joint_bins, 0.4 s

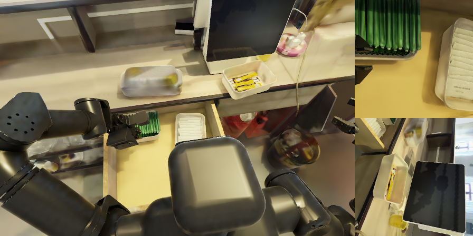R joints 26 -40 -84 -123 -29 60 86, 260 -529 201, 83 48 -29, 50 -86 2, 105. L joints 43 148 12 -120 73 6 -18, 405 184 -66, 12 -35 -93, -99 -2 -12, 19. Camera 5 69 745, 49 -9 -87, -17 -98 0

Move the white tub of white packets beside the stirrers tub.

128 128 128 128 128 128 128 255 145 134 147 123 176 110 171 46
